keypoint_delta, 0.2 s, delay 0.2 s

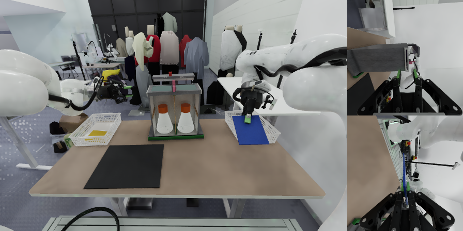R 305 334 545, -35 43 -83, -7 -90 -43, 5. L -254 257 785, 100 0 2, 0 -100 0, 36. Camera 547, -2 47 88, 100 4 0

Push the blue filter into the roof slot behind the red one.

R549491563387457572385463582 L500500500500495500500504500
